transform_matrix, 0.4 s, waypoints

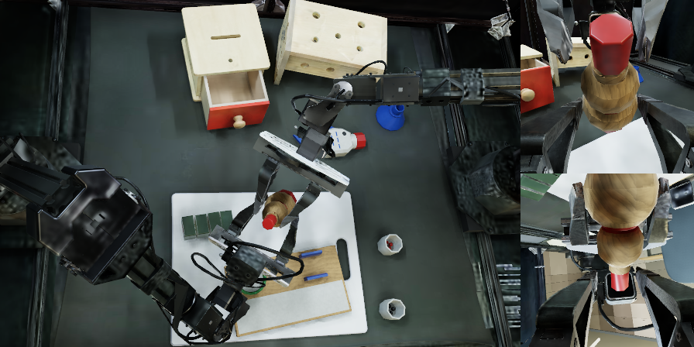R -88 56 182, -67 40 -62, -57 -82 9, 38. L -63 28 118, 82 -56 11, -57 -82 8, 52. Camera -252 200 863, 32 -18 -93, -6 -98 17
right matrix: 0.473 -0.568 -0.674 -0.088 -0.412 -0.818 0.400 0.056 -0.779 0.088 -0.621 0.182; gripper: 0.038
left matrix: -0.044 -0.571 0.820 -0.063 0.128 -0.817 -0.562 0.028 0.991 0.080 0.109 0.118; gripper: 0.052

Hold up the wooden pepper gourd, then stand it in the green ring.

right matrix: 0.476 -0.564 -0.675 -0.091 -0.408 -0.821 0.399 0.055 -0.779 0.085 -0.621 0.184
left matrix: -0.044 -0.570 0.820 -0.063 0.129 -0.818 -0.561 0.028 0.991 0.081 0.109 0.118; gripper: 0.039
